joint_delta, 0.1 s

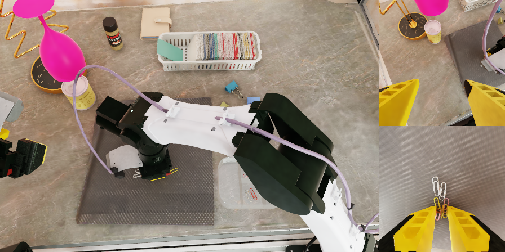R joints 58 128 97 -57 -2 -44, 225 64 15, -1 4 -100, 98 21 0, 20. L joints 18 55 48 -54 22 34, 235 304 166, 52 -25 -82, -42 -91 1, 79. Camera -21 -11 703, 45 -1 -89, -5 -100 -1

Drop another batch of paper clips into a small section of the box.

R496501493492513501496 L500500500500500500501
